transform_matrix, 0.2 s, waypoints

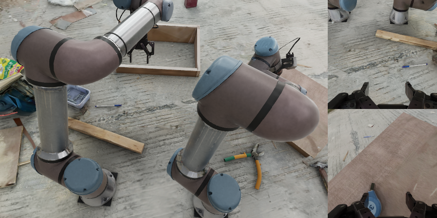R 533 -518 184, 20 -54 -81, -97 1 -24, 76. L 550 142 211, -50 -2 -87, -4 100 0, 76. Camera -141 -34 920, 53 4 -85, 11 -99 3
right matrix: -0.140 -0.970 0.201 0.533 -0.839 0.008 -0.544 -0.518 0.526 -0.245 -0.814 0.184; gripper: 0.076
left matrix: -0.865 -0.044 -0.500 0.550 -0.038 0.999 -0.022 0.142 0.500 0.000 -0.866 0.211; gripper: 0.076

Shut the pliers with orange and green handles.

right matrix: -0.501 -0.859 0.108 0.447 -0.792 0.404 -0.458 -0.538 0.349 -0.315 -0.883 0.169
left matrix: -0.864 -0.043 -0.501 0.550 -0.038 0.999 -0.020 0.142 0.502 0.002 -0.865 0.212
